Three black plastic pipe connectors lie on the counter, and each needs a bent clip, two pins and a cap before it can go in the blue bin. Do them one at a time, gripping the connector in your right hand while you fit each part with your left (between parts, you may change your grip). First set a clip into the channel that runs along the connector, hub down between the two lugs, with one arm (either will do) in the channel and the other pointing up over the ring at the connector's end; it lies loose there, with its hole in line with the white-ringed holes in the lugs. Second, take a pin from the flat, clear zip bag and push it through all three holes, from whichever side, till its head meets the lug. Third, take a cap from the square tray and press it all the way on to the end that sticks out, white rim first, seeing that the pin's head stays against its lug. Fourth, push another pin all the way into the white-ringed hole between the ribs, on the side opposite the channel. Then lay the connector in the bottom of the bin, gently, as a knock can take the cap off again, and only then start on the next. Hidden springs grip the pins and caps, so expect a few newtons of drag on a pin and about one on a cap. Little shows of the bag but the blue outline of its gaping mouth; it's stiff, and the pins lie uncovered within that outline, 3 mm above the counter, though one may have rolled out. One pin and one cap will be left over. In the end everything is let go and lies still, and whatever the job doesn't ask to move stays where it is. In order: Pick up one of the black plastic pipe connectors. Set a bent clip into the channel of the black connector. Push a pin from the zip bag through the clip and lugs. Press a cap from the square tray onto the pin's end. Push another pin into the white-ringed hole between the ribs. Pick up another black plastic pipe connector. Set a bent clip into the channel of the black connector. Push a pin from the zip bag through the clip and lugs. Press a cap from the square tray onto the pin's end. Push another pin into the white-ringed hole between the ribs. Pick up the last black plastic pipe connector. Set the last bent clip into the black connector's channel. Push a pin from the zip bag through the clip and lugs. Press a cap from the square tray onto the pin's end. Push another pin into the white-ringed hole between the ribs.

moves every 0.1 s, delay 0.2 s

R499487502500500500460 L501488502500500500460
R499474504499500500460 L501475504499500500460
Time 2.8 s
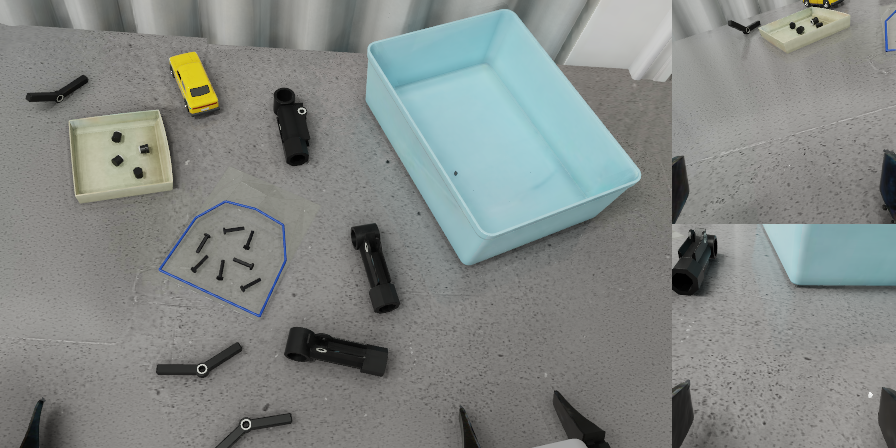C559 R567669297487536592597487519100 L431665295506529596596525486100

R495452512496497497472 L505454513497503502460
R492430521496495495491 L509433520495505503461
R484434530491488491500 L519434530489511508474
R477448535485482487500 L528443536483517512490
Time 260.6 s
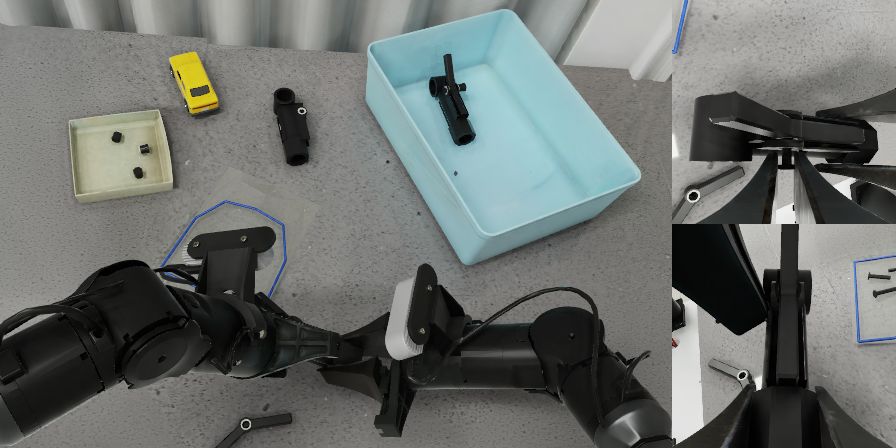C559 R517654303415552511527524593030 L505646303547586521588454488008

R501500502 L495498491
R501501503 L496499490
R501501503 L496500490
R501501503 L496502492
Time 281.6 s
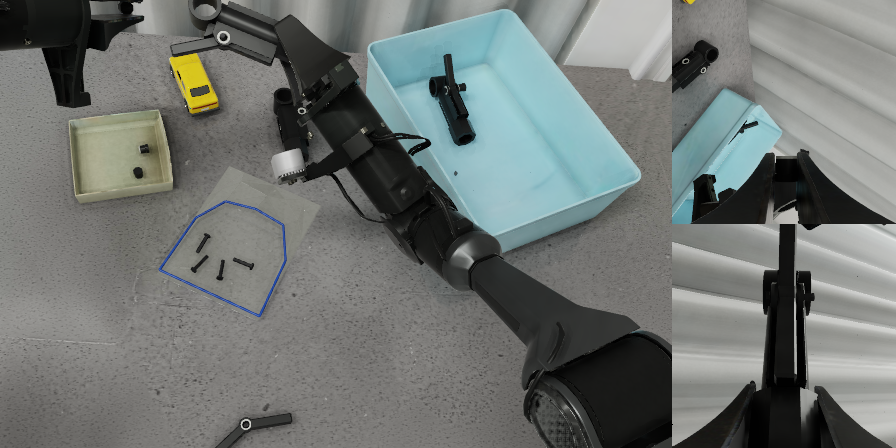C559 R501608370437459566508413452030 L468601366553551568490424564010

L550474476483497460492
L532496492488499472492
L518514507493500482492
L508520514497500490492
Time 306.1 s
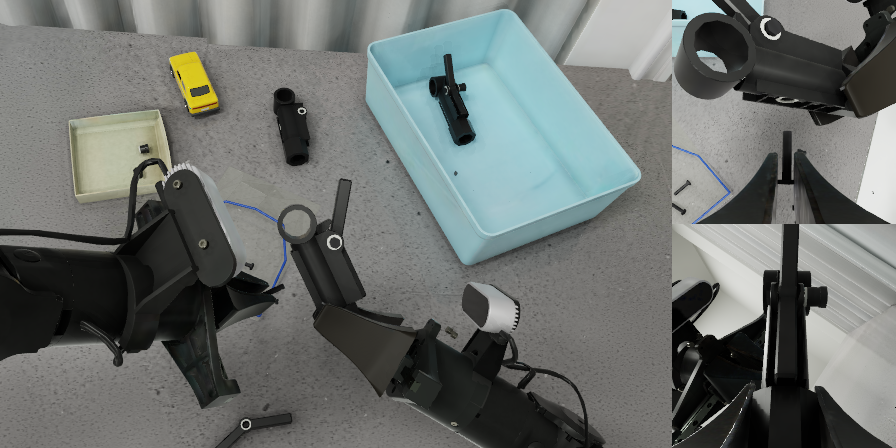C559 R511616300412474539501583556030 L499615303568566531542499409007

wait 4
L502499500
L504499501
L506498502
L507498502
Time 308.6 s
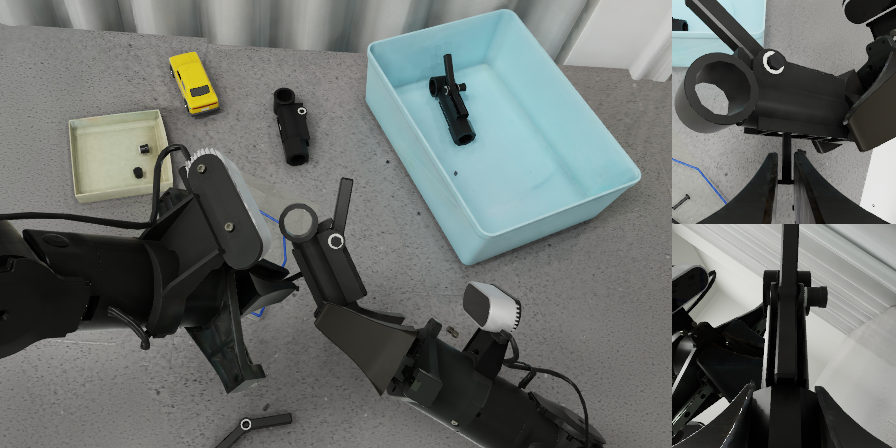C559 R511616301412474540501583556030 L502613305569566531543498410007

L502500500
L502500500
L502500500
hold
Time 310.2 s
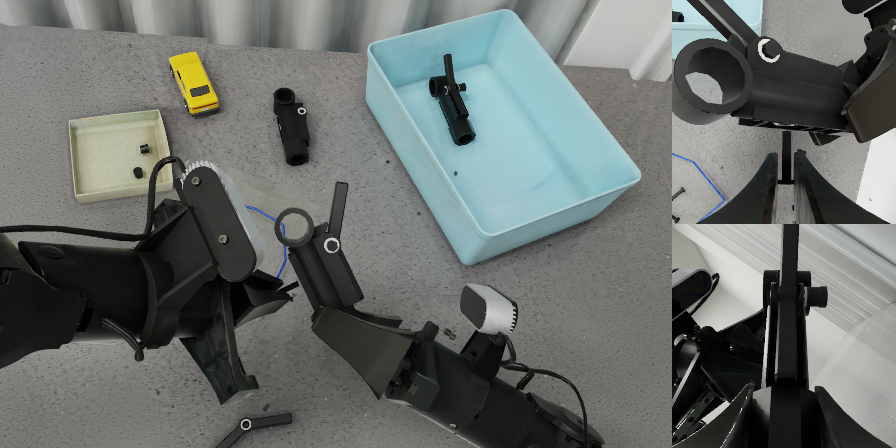C559 R511616300411475539501583556030 L501615303568566531543498410007

R501498502 L497497500
R501498502 L499497501
R501498502 L501496502
R501499502 L503497502
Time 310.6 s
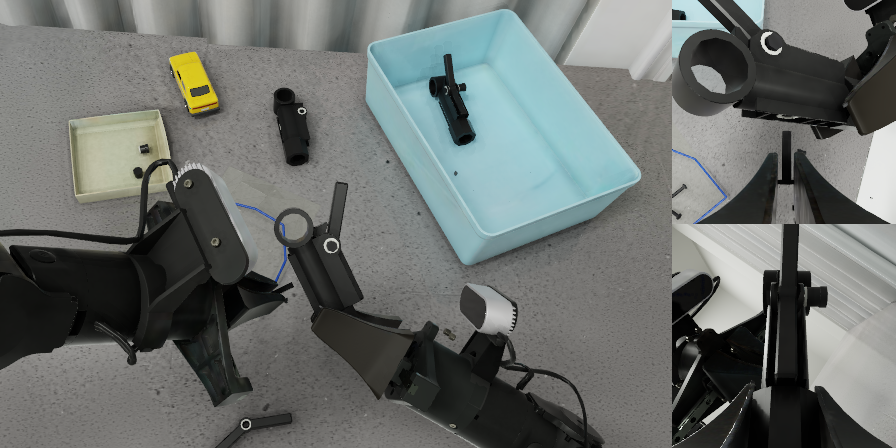C559 R511616300411475539501583556030 L500615303568566531543498410007

R501499503 L503498503
R501498503 L502500503
R502498502 L501500503
R501498501 L500500502
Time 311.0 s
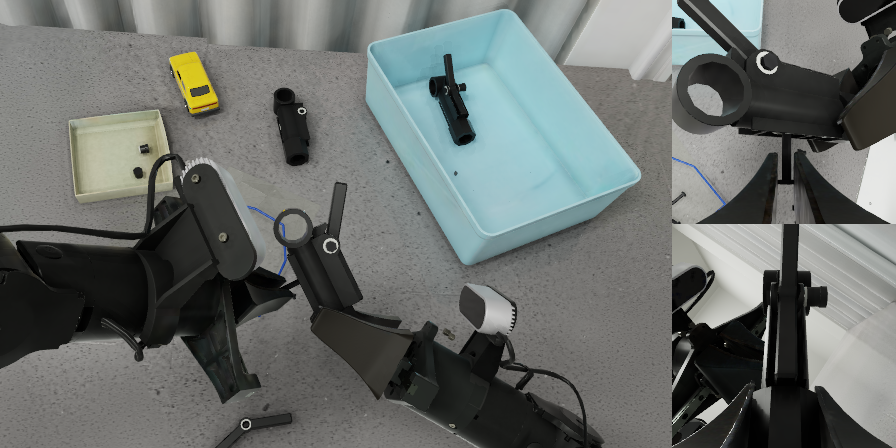C559 R511616300411475539501583556030 L502614304569565531543498410007

hold
hold
hold
L498501501
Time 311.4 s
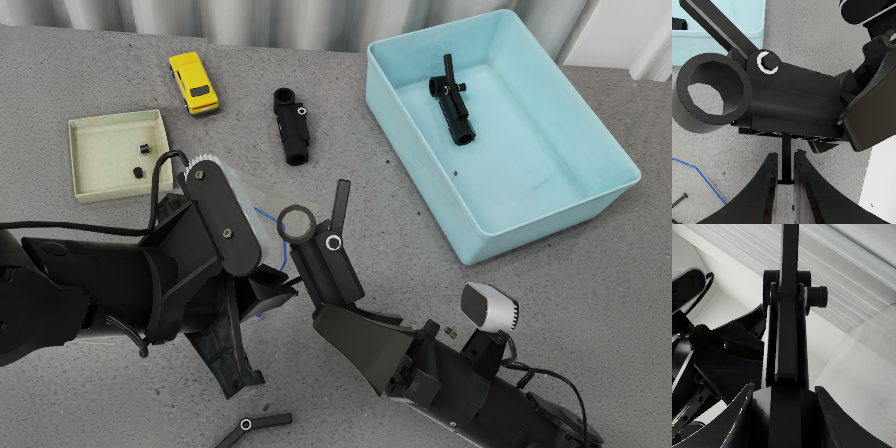C559 R511616300412475540501583556030 L502614304569566532543498410007

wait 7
L495502499
L491504497
L488505496
L487502495
L491498495
L495497495
L499497496
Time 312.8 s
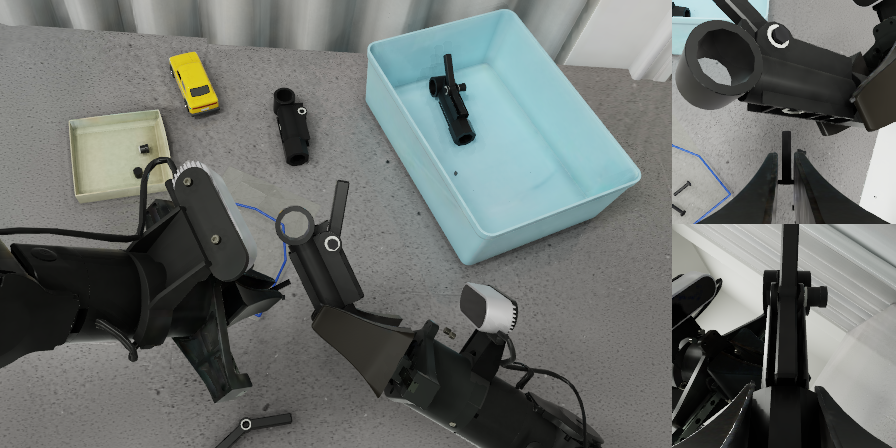C559 R511616300412475539501583556030 L499616304567567532544499410007

L502497497
L504496498
L506495498
L507495499
L508497500
L506498501
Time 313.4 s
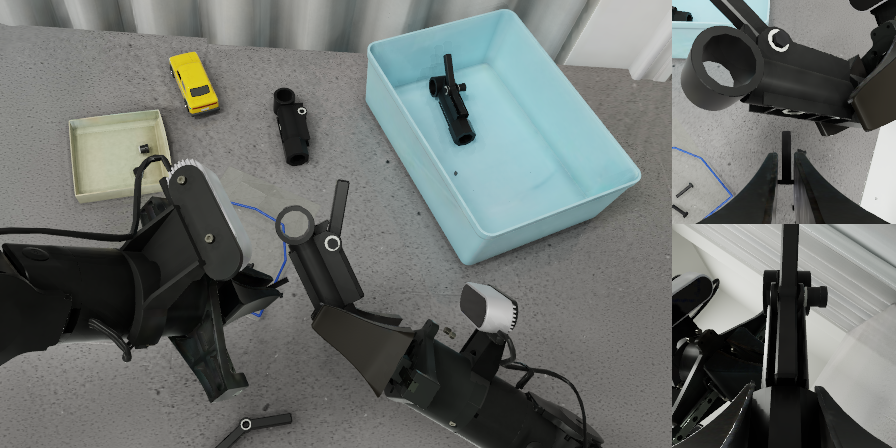C559 R511616300412475539501583556030 L499615304568566532544499410007

L505499500
L504499500
L503499499
L502498499
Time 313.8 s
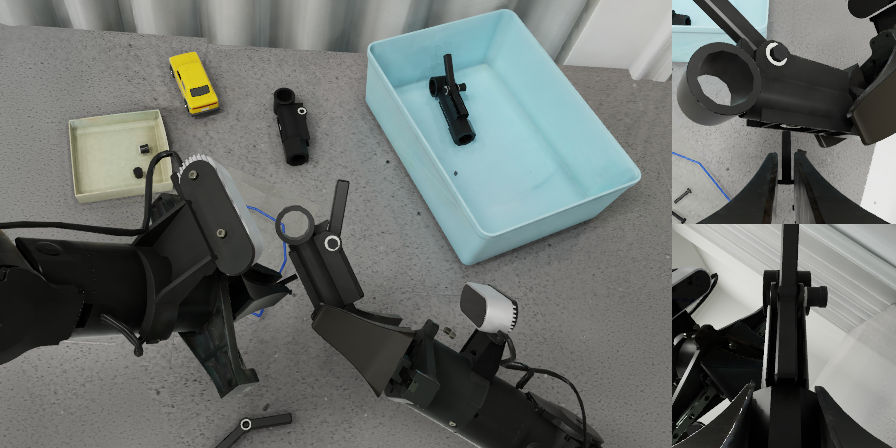C559 R511616300412475539501583556030 L501615305568566532544499410007

L501498499
L501498498
L501499498
L501499498
L501499498
L501499499
L501499498
L501499499
L501499499
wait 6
L500498500
L501498500
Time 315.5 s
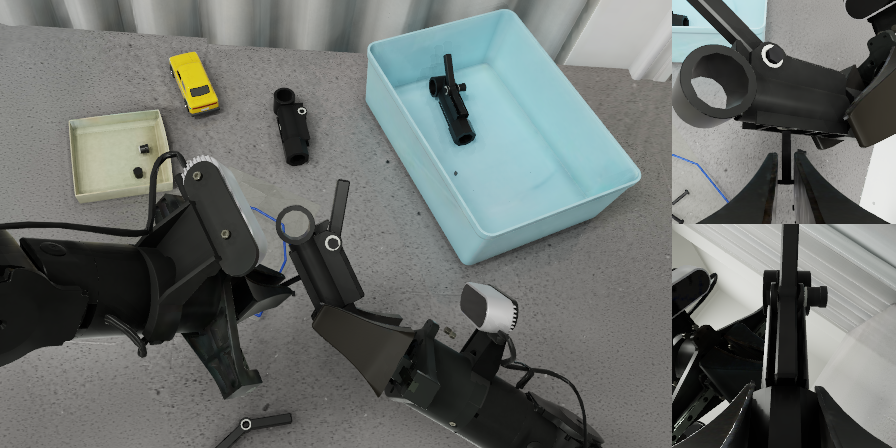C559 R511616300412475539501583556030 L502614304568566532544498410007

hold
L501500500
L502500501
L502500501
L502501501
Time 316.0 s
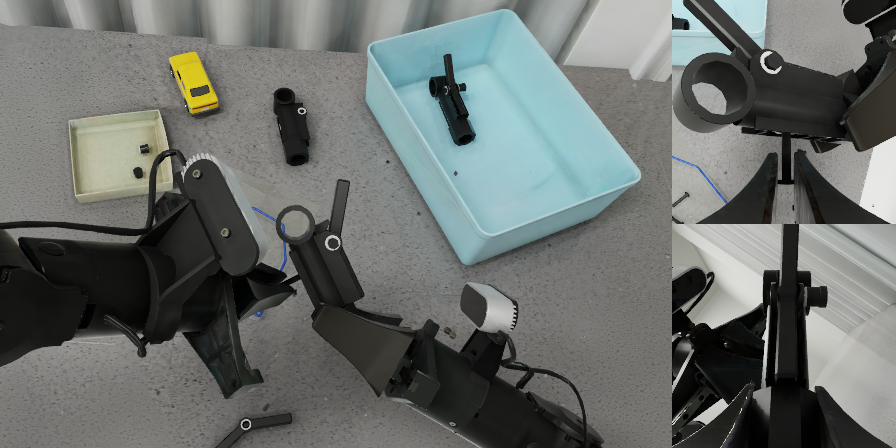C559 R511616300412475539501583556030 L502614304569565532544498410007

L502501501
L502501501
L503501500
L502501500
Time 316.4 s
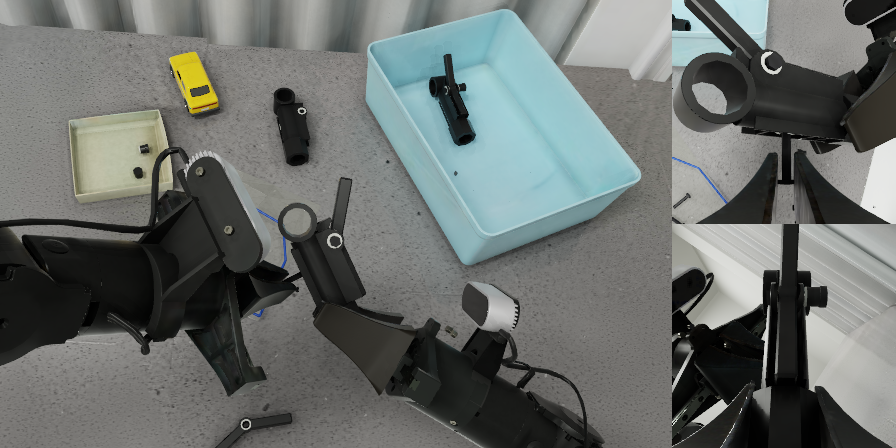C559 R511616301412474540501583556030 L502613305568565532544499410007

hold
hold
hold
L502501500
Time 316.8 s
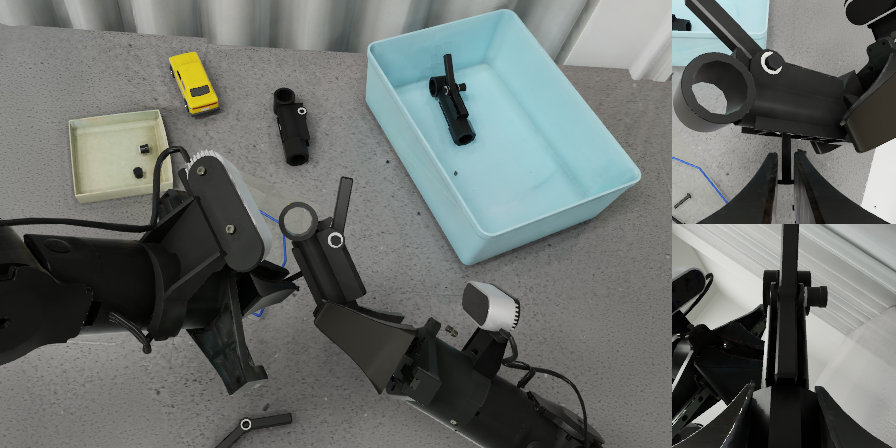C559 R511616301412474540501583556030 L502613305568566533544499410007

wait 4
L496503497
L490505495500499500495
L487506494
L484503493
R502499502 L487500495
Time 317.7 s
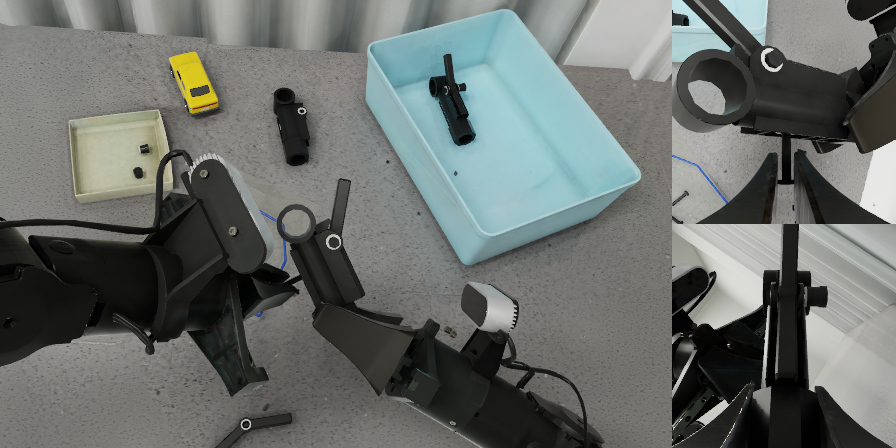C559 R511616300412475539502583556030 L502615305568567532544498410007

R502499502 L490497498
R502499502 L494496500502498498495
R501500502 L496496501
R501500502 L498495502
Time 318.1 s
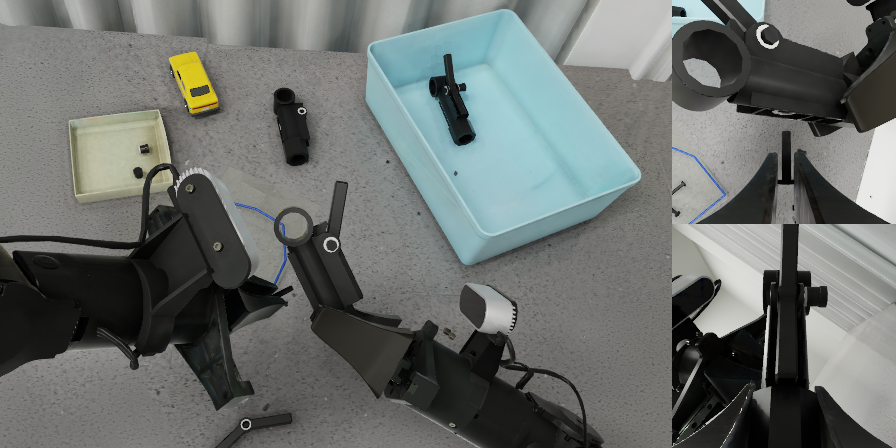C559 R511616300411475539501583556030 L500616303568567532544498410007

R501500503 L500495502
R502500503 L501495502
R502500502 L502495504
R501500502 L501497504
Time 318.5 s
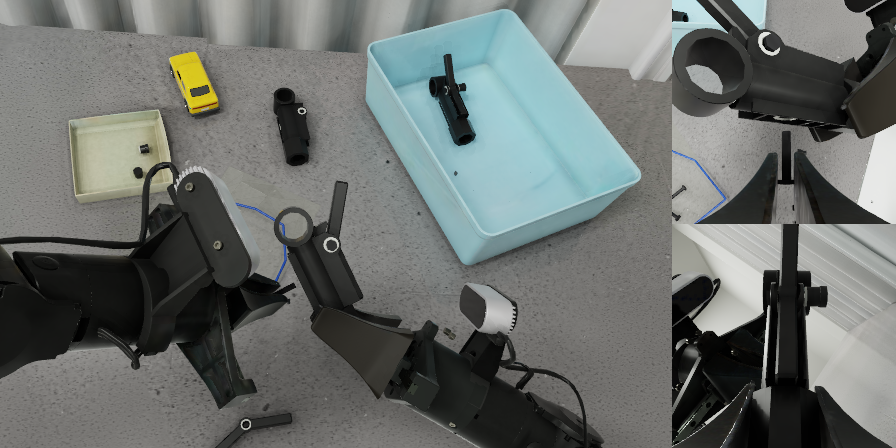C559 R511616300411475539501583556030 L501615303568565532544498410007

R501500502 L501498504
R501500502 L499498503
R502500503 L498498503
R501500502 L497498503
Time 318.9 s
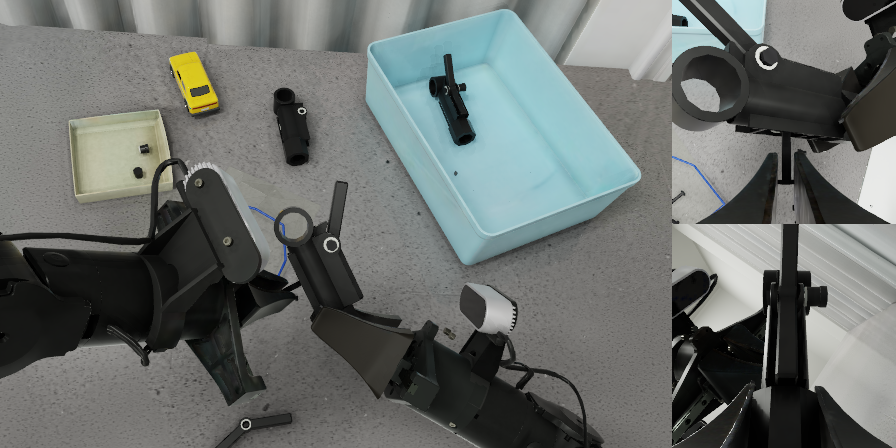C559 R511616300411475539501583556030 L502615304568565532544498410007

R501500502 L497498503
R501500502 L497498503
R501500502 L497498503
R501500502 L497498503
R501500502 L497498502
R501500502 L498498502
R501500502 L498498502
R501500502 L498499502
L498499501
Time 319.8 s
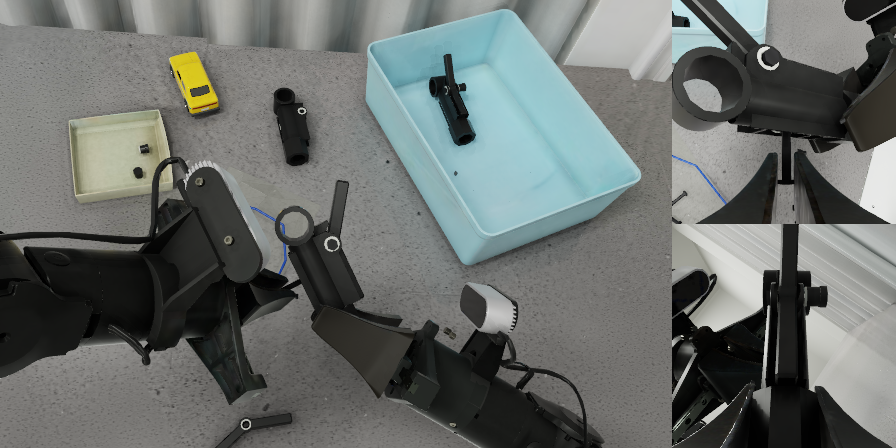C559 R511616300411475539501583556030 L502615304568565533545499410007

L498500501
L498500501
L498500501
L498500501
L498500501
L498500501
L498500501
L498500501
L498500501
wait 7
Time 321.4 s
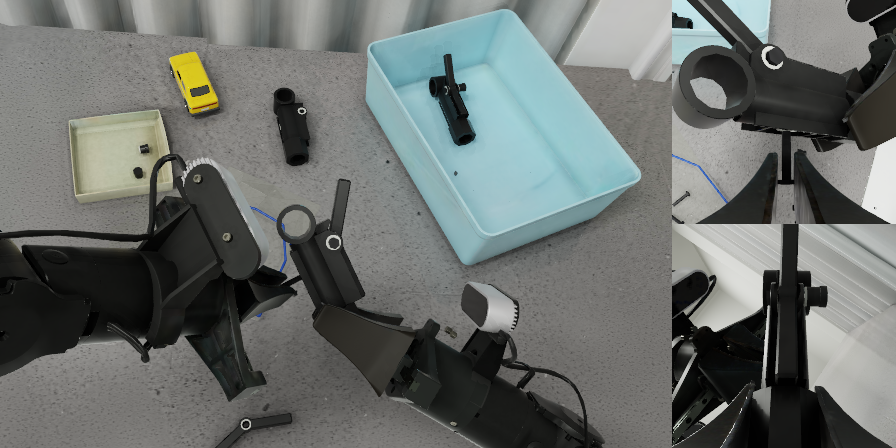C559 R511616300412475539501583556030 L502614304568565534545499411007

hold
L500499500
L501499500
L502499500
L502499500
L503498501
L504498500
L505498501
L505499500
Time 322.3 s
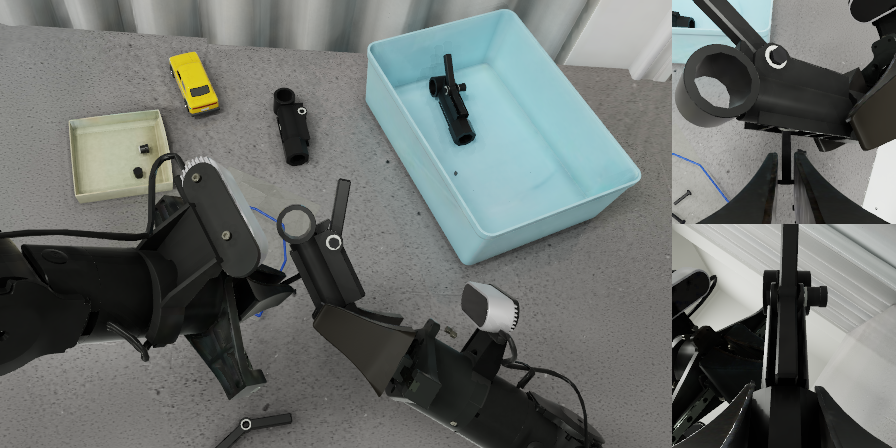C559 R511616300412475539501583556030 L502614305568565534546499411007

L505500500
L505500500
L505501499
L504501499
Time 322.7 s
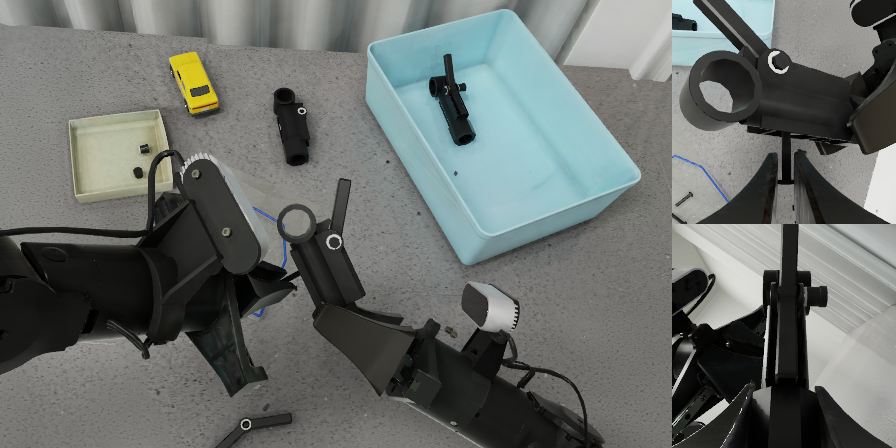C559 R511616300412474540501583556030 L502614305568565535546499411007

L504501499
L504501499
L504501499
L504501499
L504500499
L503500499
L503500499
R499501499 L502500499
R499501499 L502500499
L502500499
L502500499
R499501499 L502500499
L502500499
L502500499
L502500499
L501500498
L501500498
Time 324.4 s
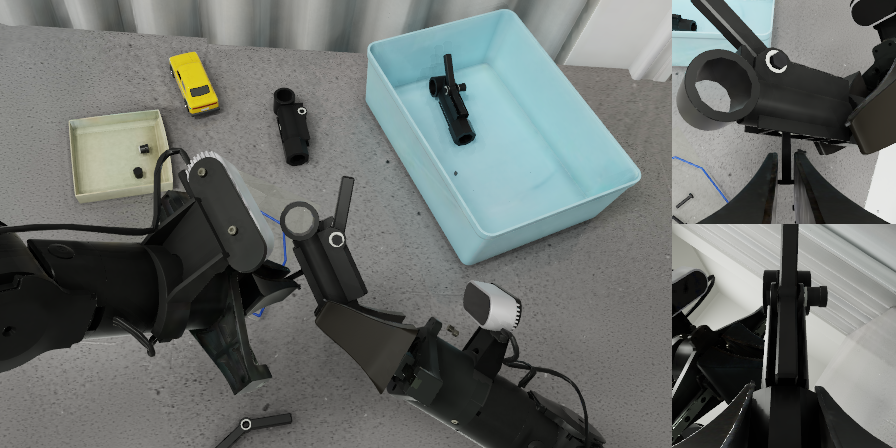C559 R511616301412474540501583556030 L503614305568565535546499411007

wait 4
L501498501
L502498502
L504497503
L506496503
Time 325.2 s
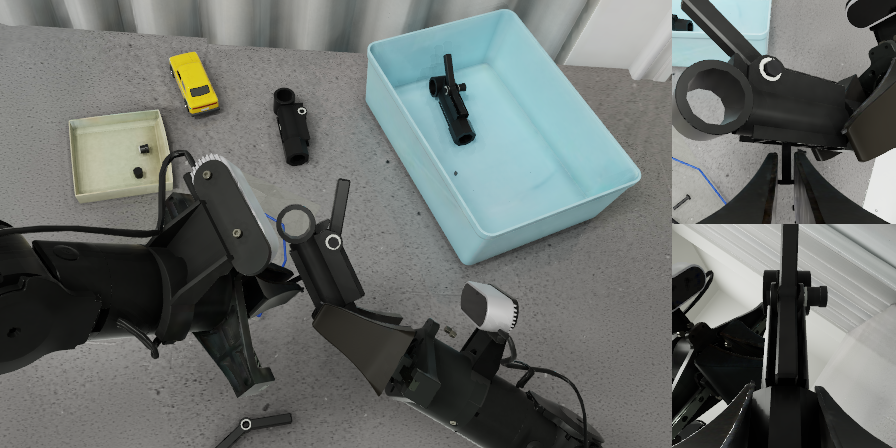C559 R511616300412475539501583556030 L503614305568565534545499411007

L507496504
L507495504
L506495504
R499501498 L507495503
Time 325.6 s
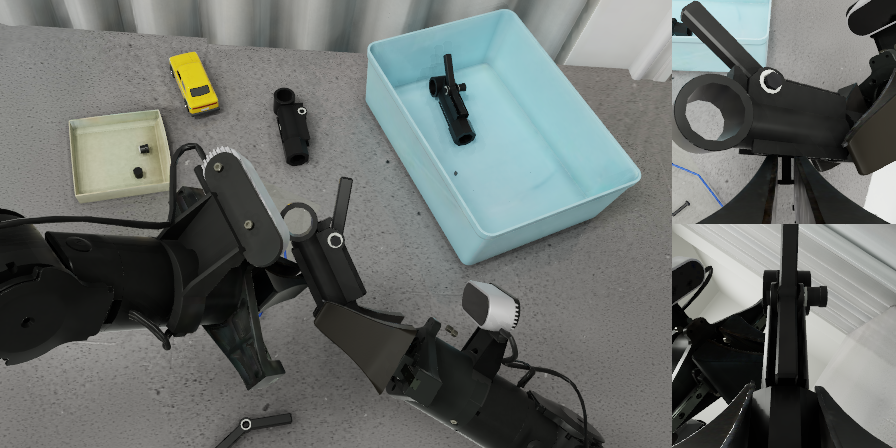C559 R511616301412474540501583556030 L505613306568565534545499411007

R499501498 L506495502
R498501497 L506495502
R498502497 L506495502
R497502496 L505495501
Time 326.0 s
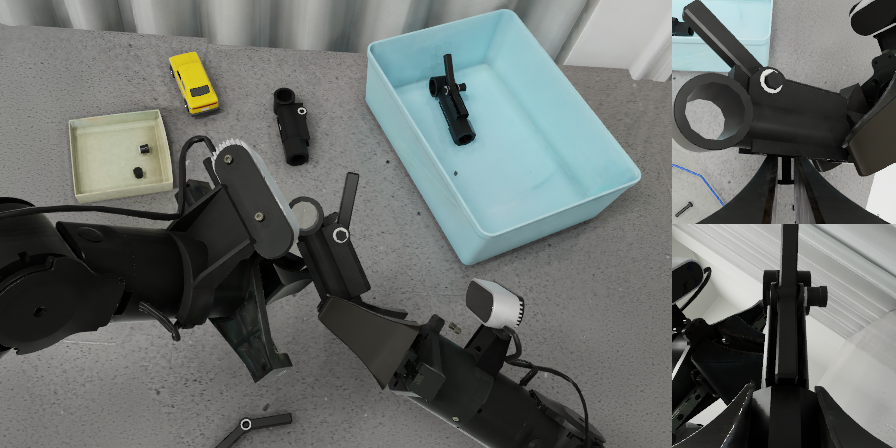C559 R512615302413474541501583556030 L506613307567566534545500411007

R497502496 L502497499
R497502496 L500499498
R497502496 L498500497
R497502496 L497501496
